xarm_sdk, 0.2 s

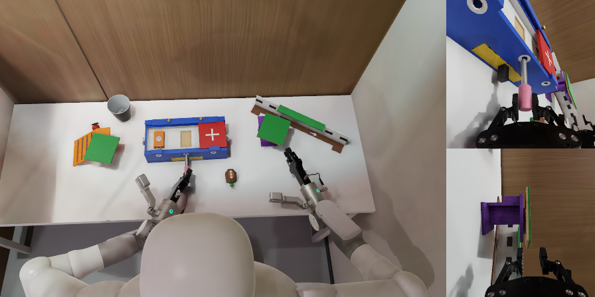R 515 -290 91, 93 37 0, 0 0 100, 24. L 461 75 61, 89 -39 -25, 2 -50 87, 18. Camera 1 -25 1228, 43 -2 -90, -3 -100 1
right.set_servo_cartesian([514.8, -289.9, 91.0, 90.3, 0.2, 111.6])
right.set_gripper_position(288)
left.set_servo_cartesian([461.3, 74.8, 60.7, 105.8, -25.7, 59.1])
left.set_gripper_position(214)

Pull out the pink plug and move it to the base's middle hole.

right.set_servo_cartesian([514.8, -289.8, 91.0, 90.4, 0.2, 111.6])
right.set_gripper_position(284)
left.set_servo_cartesian([464.5, 75.1, 61.4, 105.8, -25.7, 59.4])
left.set_gripper_position(0)
